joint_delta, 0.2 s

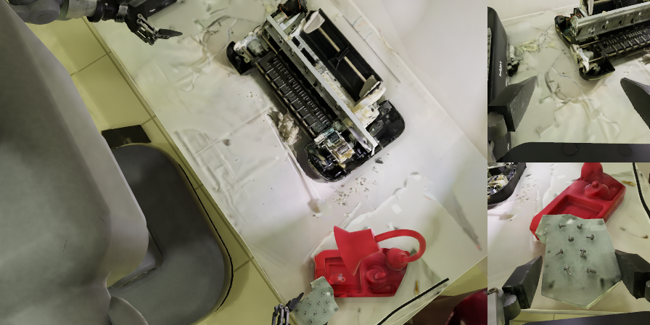R joints -109 44 22 88 40 21 -6, 254 -363 61, 78 24 -57, 25 -97 -8, 75. L joints 117 -55 -45 -115 -27 4 11, 298 337 185, 79 -21 -58, -26 -96 -2, 88. Camera 168 -204 1103, 10 19 -98, 87 -49 0

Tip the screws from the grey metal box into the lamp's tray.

R517490498523501437521458
